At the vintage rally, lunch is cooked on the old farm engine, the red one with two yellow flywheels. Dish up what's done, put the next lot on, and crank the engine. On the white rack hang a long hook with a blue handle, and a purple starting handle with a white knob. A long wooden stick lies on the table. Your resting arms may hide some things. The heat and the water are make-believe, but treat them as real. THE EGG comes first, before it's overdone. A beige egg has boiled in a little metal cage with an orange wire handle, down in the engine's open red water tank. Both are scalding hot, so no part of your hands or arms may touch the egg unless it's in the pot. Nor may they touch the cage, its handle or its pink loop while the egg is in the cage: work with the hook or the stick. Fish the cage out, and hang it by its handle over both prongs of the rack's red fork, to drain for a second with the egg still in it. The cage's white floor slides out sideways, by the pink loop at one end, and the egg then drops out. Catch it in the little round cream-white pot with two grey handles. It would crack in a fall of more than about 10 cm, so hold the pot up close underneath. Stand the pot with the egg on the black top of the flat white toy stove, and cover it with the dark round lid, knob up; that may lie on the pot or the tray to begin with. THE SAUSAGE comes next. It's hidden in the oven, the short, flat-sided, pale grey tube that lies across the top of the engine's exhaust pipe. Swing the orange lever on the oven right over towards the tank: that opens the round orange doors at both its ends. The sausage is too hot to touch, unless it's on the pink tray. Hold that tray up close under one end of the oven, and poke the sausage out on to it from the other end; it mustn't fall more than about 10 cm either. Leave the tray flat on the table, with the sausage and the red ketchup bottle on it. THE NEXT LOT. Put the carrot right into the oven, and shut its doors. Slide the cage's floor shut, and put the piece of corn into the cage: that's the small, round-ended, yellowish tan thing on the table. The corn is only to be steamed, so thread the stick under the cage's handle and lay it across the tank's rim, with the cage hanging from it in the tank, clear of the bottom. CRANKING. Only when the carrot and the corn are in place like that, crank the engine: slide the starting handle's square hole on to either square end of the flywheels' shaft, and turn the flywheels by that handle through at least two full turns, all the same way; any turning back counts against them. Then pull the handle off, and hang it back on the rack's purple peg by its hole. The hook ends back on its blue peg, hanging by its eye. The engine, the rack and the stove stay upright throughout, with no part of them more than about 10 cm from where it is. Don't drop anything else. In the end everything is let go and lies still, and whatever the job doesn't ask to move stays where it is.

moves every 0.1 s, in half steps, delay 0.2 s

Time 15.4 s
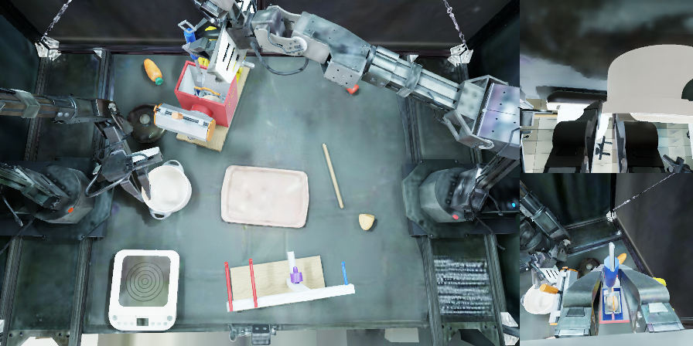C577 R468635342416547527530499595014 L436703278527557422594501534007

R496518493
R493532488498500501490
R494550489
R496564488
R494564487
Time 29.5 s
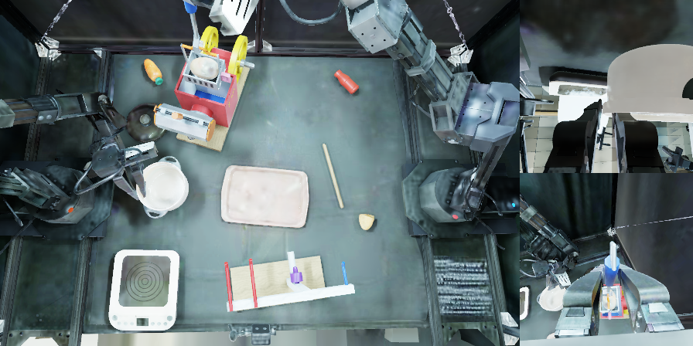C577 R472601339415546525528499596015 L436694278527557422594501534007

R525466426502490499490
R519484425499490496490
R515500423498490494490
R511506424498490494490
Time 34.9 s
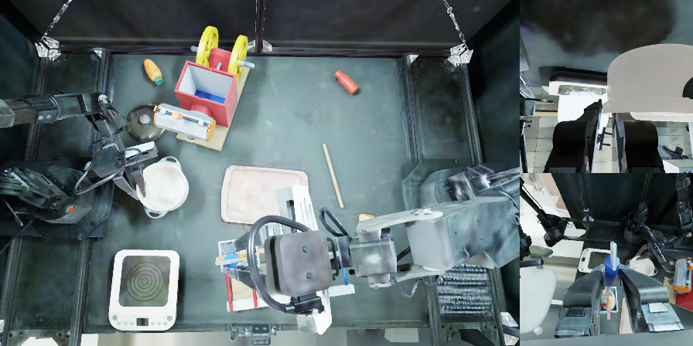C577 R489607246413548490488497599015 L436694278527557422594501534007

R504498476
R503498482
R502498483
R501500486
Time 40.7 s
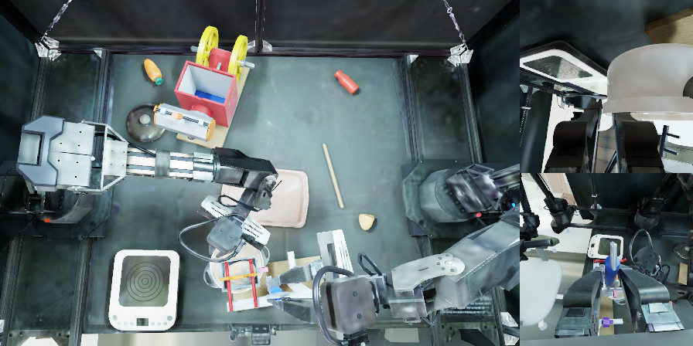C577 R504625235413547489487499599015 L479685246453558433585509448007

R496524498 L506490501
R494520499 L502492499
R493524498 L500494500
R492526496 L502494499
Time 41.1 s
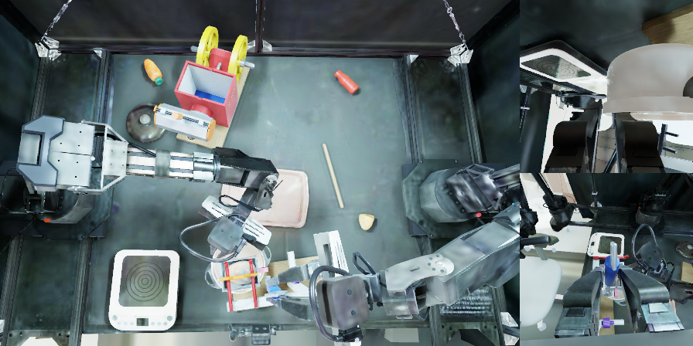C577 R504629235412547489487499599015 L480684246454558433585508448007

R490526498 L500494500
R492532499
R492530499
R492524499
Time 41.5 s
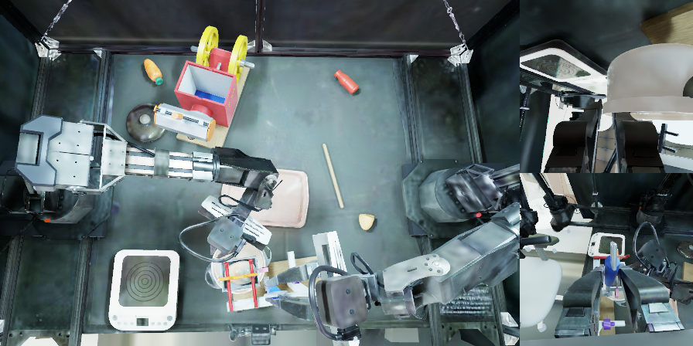C577 R503631235412546489487499599015 L480684246454558433585507448007

R492520499
R493520501
R493520501
R493518501
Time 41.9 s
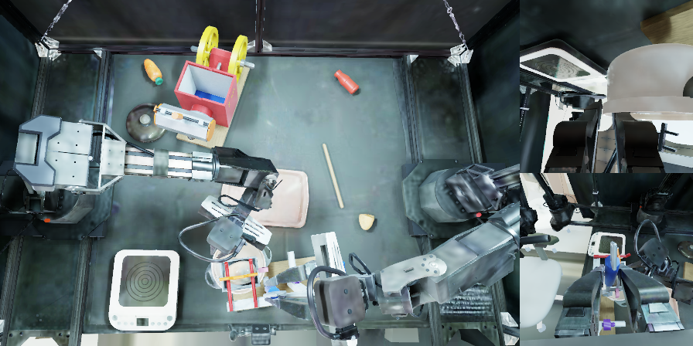C577 R503632235412546489487499599015 L480684246454558433585507448007

R494512499
R496508501
R497504503
hold
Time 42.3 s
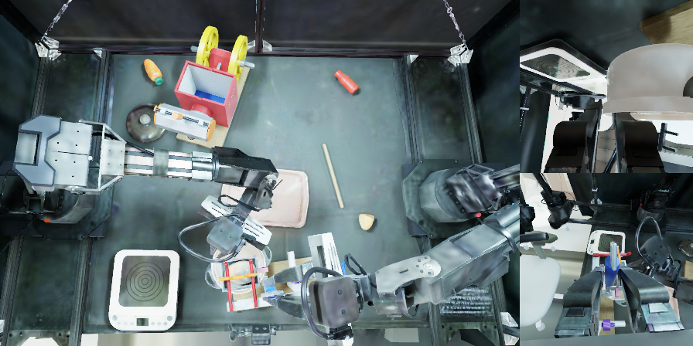C577 R502634235413547489487498599015 L480684246455558433585507448007

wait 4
R497498500
R495498504
R495498504
R497496503
R497496505
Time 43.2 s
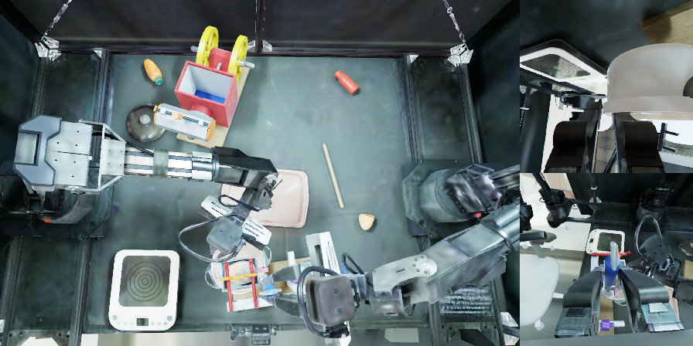C577 R502635235413548490487498599015 L480684246454558433585507448007

R496494508
R496494514
R499494514
R500496516
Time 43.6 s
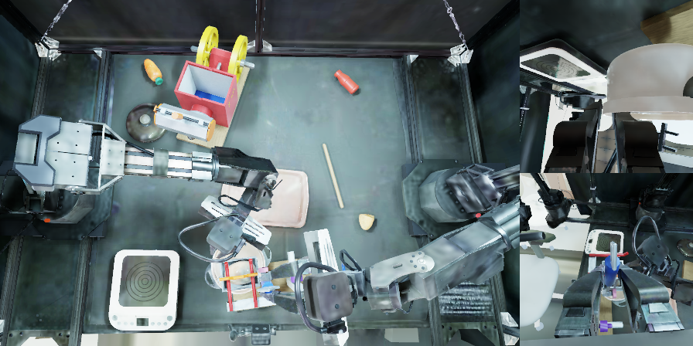C577 R501635237413548490487498599015 L480684246454558433585507448007

R501496514
R505492509
R504490505
R505492503
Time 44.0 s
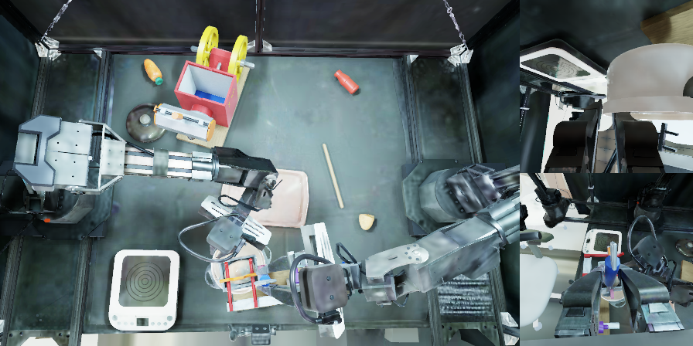C577 R500636239413548490487498599015 L480684246454558433585507448007

R505492503
R506490501
R504492502
R503490503
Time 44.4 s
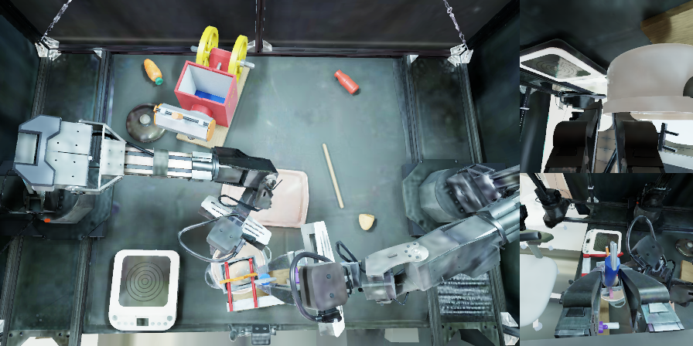C577 R500636239413548490487498599015 L480684246454558433585507448007

R501496502
hold
hold
hold
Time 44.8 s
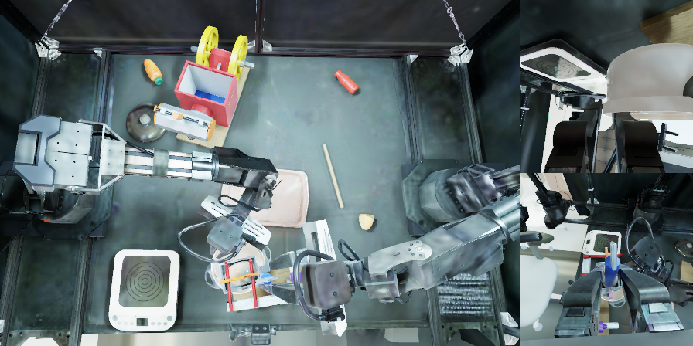C577 R501635239413548490487498599015 L480684246454558433585507448007

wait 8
R507500499
R514500499
R521498501
R527498496
R530498499
R531500500
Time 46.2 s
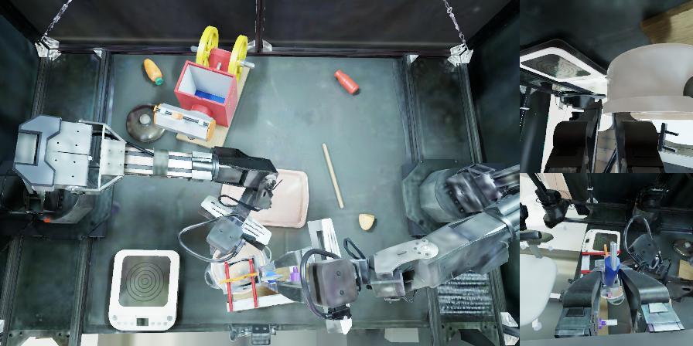C577 R503634240413548490487498599015 L480684246454558433585507448007

R533502502
R531502500
R530502499
R526504500
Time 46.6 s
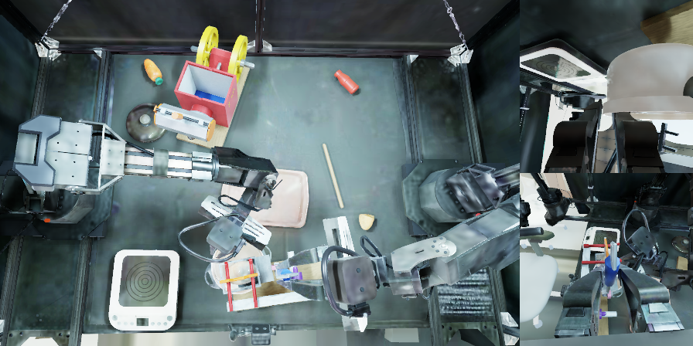C577 R509634241413547490487498599015 L480684246454558433585507448007

R522504498
R510504497
R512506496
R513506497
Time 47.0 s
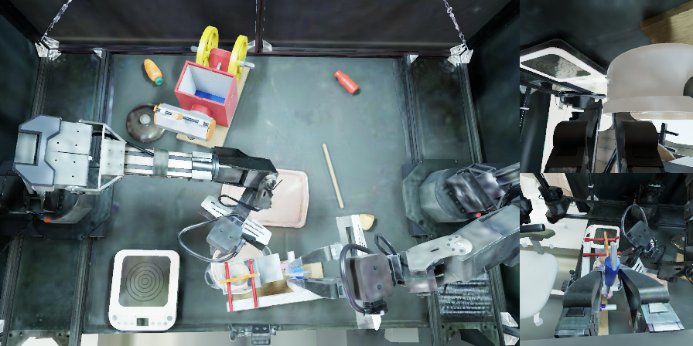C577 R513634241412547490487498599015 L480684246454558433585507448007

R516504497
R516506497
R509506498
R503506497
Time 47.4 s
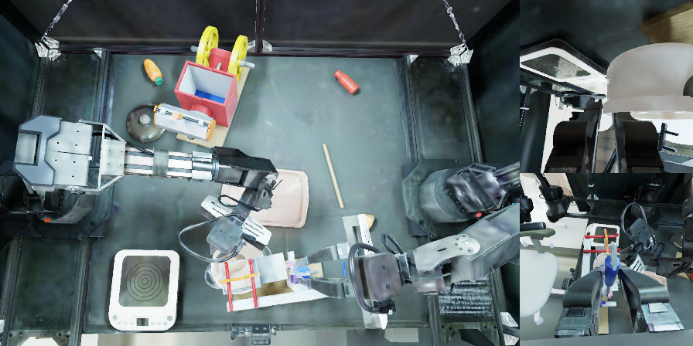C577 R515634242412547490487498599015 L480684246454558433585507448007

R499508496
R499508496
R499506496
R499506496
R499506496
R499504496
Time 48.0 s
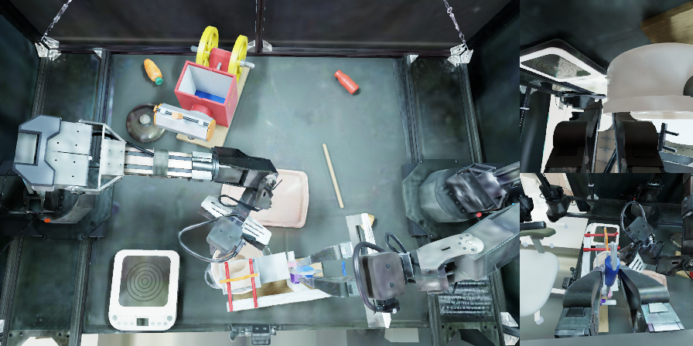C577 R516634242412547490487498599015 L480684246454558433585507448007

R497504497
R499504498
hold
hold
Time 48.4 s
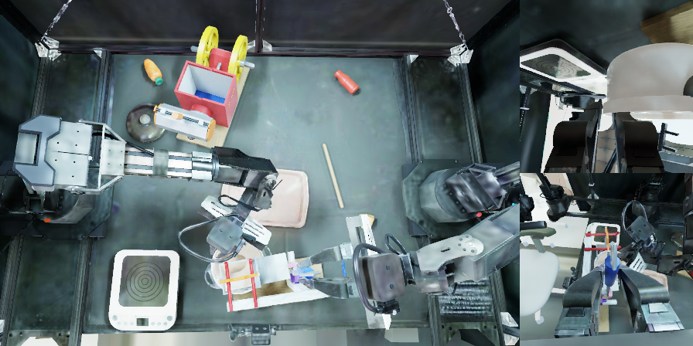C577 R516634241413547490487498599015 L480684246454558433585507448007

hold
R486500499 L497504518
R472500497 L493508536
R463494499 L484510544
R457488501 L478510546
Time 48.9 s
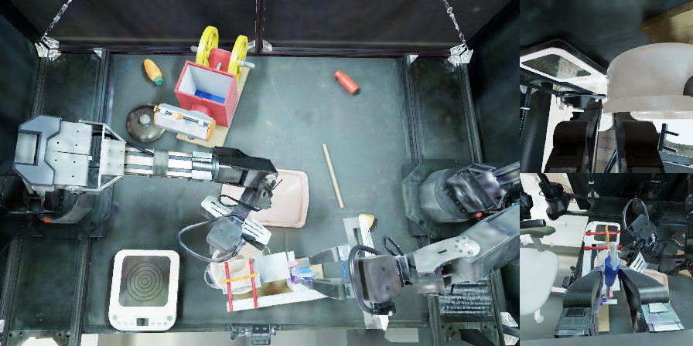C577 R515635241413548490487498599015 L479684246454558433585507448007

R457486501 L456506523
R457488501 L438504504503500500494
R460486499 L426504488
R461486503 L421506479503500500494
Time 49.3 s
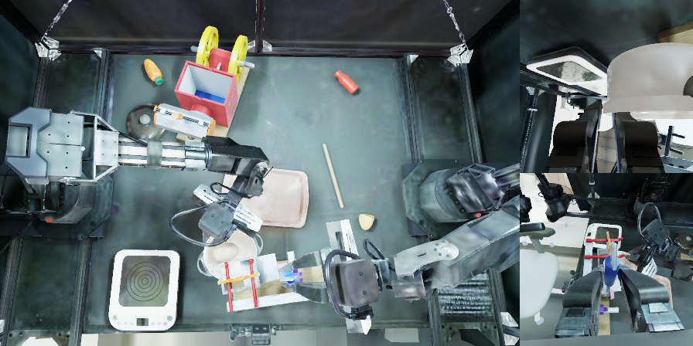C577 R509636239413549489487498599015 L474685252454558433585508449007

R473486504 L441506481
R477484506 L441506481
R477486503 L432506480
R480484504 L445504483
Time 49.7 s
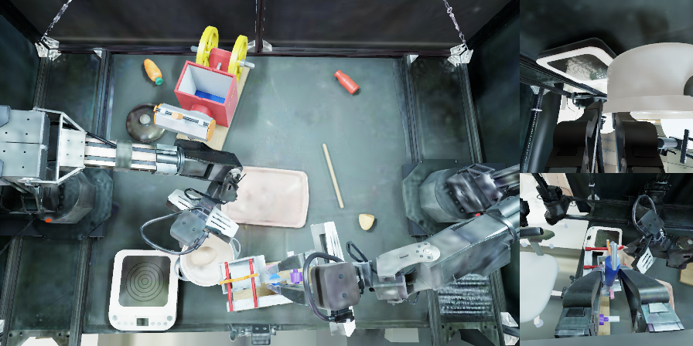C577 R504636239413549489487498599015 L462686249454559434586510449007

R481486508 L442506480
R479486506 L433508477
R482484507 L444508481
R488486507 L441508481500500500494
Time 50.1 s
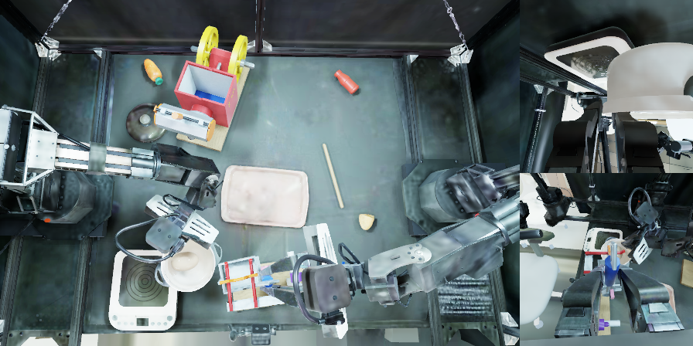C577 R501636238413549489487498599015 L451686246454559434586509449007

R494484508 L431508479
R494486508 L444508481
R501484507 L440508480
R505484506 L434508479500498503494
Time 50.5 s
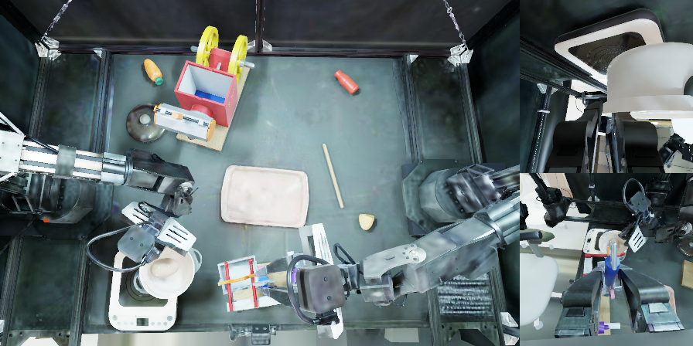C577 R500636238413549489487498599015 L441686243455560434586509450007

R507486505 L445508483
R507484505 L449514485
R508486504 L453518487
R507488505 L456520487
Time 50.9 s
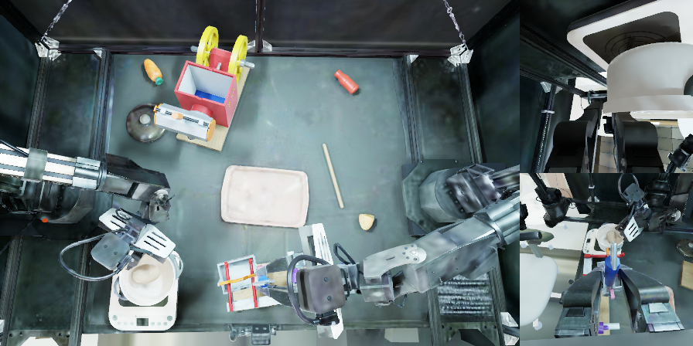C577 R500636238413549490487498599015 L431686240456560433586508450007

R507488505 L463518489
R505490506 L471516493
R507488499 L483512495
R506492492 L490508498
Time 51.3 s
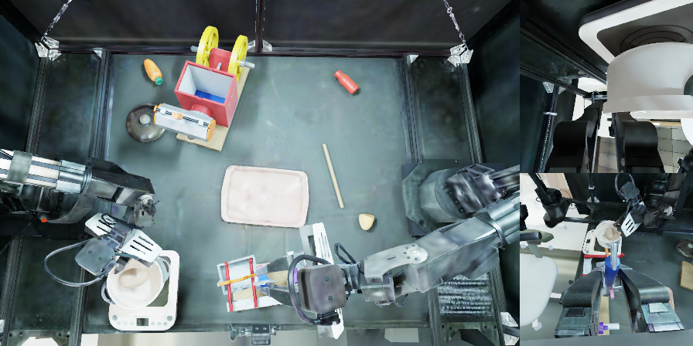C577 R500635239413548490487497599015 L424688237456560433587508451007

R506498492 L493508498
R506498485 L497508500
R505498483 L496508501
R503500487 L496508501
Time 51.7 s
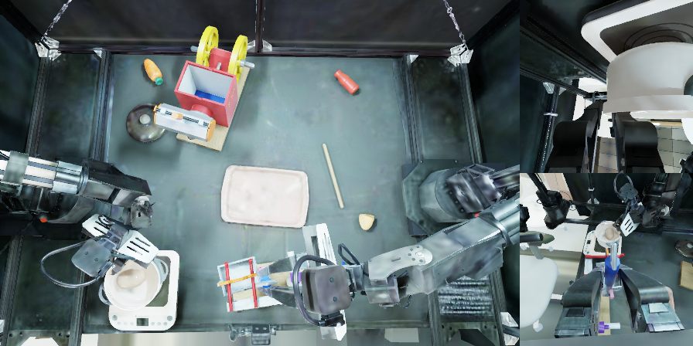C577 R501635238413548490487498599015 L423688237456560433587508451007

R501498486 L496506501
R502498483 L496506501
R500498484 L497504500
R498500488
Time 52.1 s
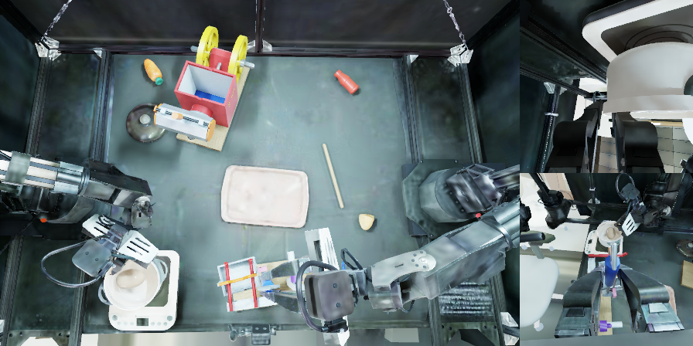C577 R502635237413548490488498599015 L423689237455560433586509450007

R498500494
R496500495
R496500495
R496502495
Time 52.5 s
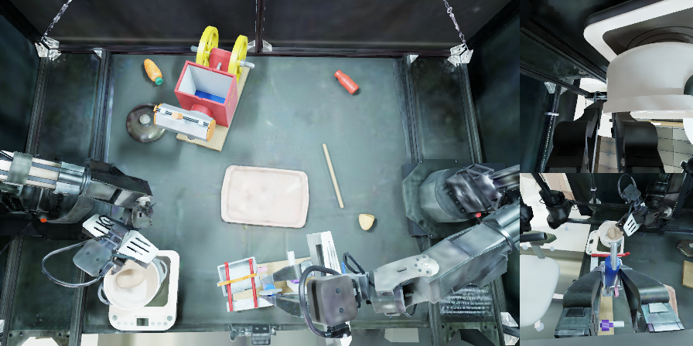C577 R502634235413548490487498599015 L423689237455559433586510450007

R496500495
R499500496
hold
hold
hold
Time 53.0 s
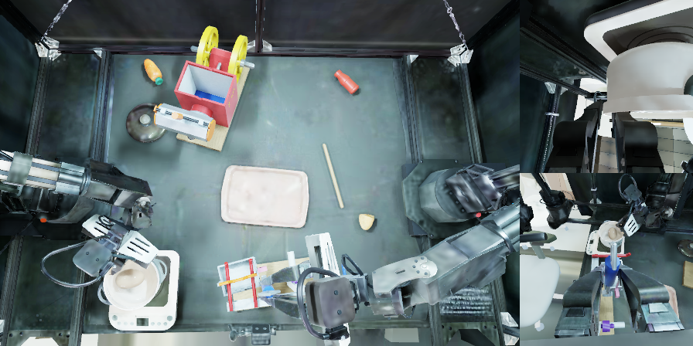C577 R502634235413548490487498599015 L423689237455559433586510450007

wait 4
L503510500497502500494
L503518500494502499494
L506522501
L504514502
L503512503499500498494
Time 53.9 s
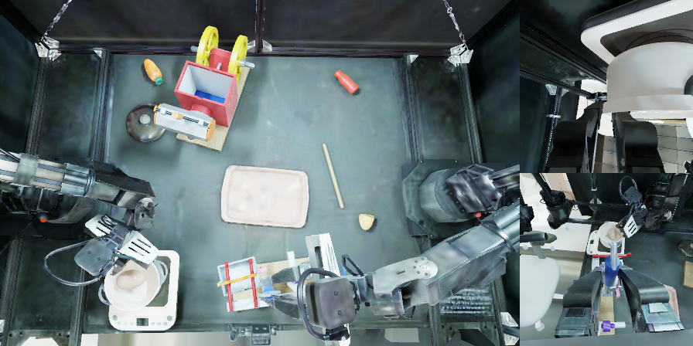C577 R502634235413548490487498599015 L423691237454558433585508448007

L503514503
L504514502
L501516502
L503518503
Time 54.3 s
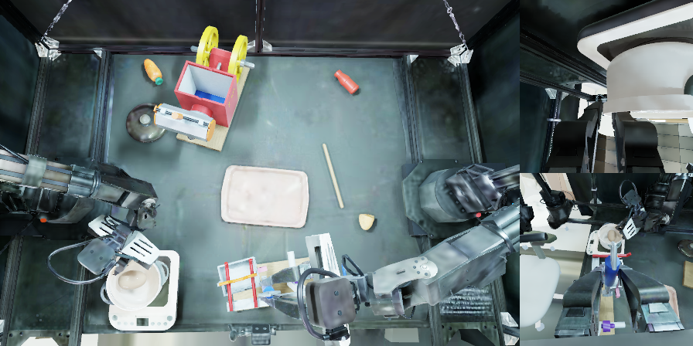C577 R502634235413548490487498599015 L423693237454558433585506447007

L501512504
L503508503
L501506504
L501508504
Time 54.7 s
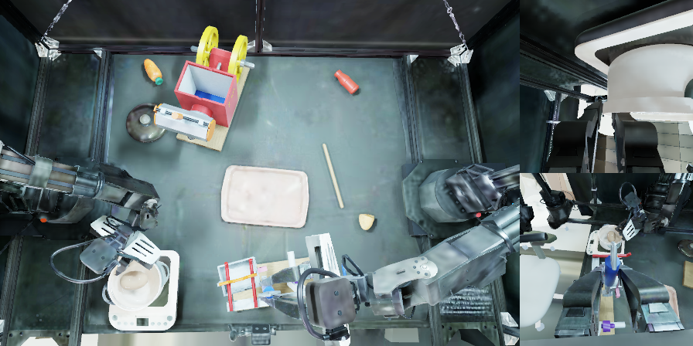C577 R502634235413548490487498599015 L423695236454557432585506447007

L501506504
L499506506
L501506504
L501506504
L499508506
L501506504
L501506504501498502522
L501506504501498502522
L501506504501498502516
L501504504
L501502504
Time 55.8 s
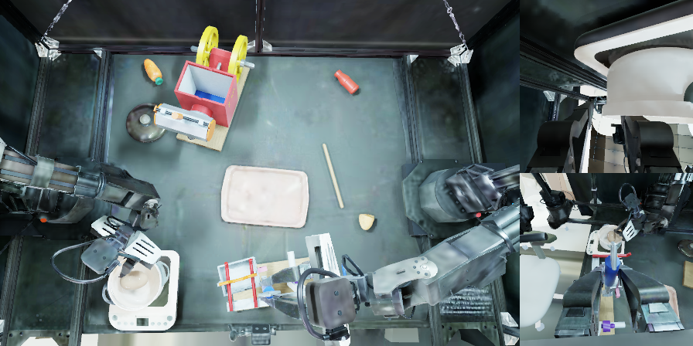C577 R502634235413548490487498599015 L423695236454558432585506448026

hold
hold
hold
hold
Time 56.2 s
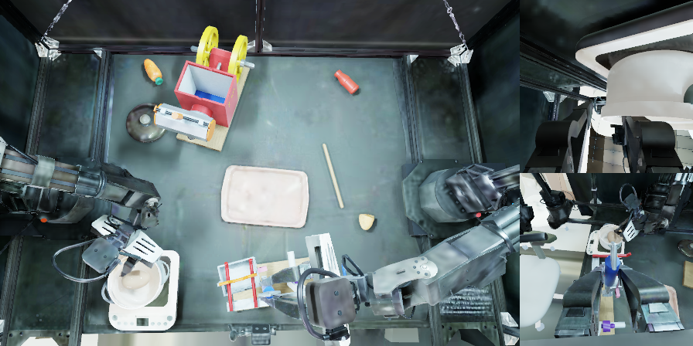C577 R502634235413548490487498599015 L423696237454558432585506448027

L500468500
L498438501
L507432528505496496500
L519442552511494491500
L520462543509494492500
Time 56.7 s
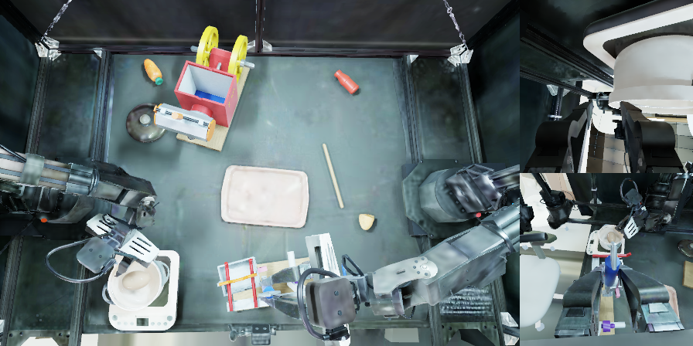C577 R502634235413548490487498599015 L422691238453557433585508448027

L519480552511492491507
L517492566515492490507
L522498580518488488500
L519496562515490490500
